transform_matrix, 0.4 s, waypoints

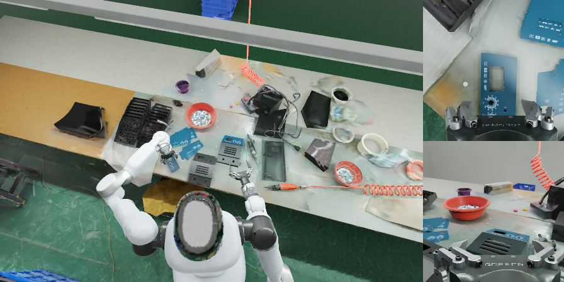R 422 -215 154, 95 16 -27, 17 -98 2, 102. L 507 216 29, 1 -2 -100, 43 -90 2, 77. Camera -82 -32 1408, 47 -2 -88, -6 -100 -1
right matrix: 0.264 0.174 0.949 0.422 0.069 -0.984 0.161 -0.215 0.962 0.023 -0.272 0.154; gripper: 0.102
left matrix: 0.905 0.426 0.007 0.507 0.426 -0.905 -0.017 0.216 -0.001 0.019 -1.000 0.029; gripper: 0.077

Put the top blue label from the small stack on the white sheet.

left matrix: 0.909 0.418 0.014 0.507 0.418 -0.908 -0.022 0.215 0.004 0.026 -1.000 0.016
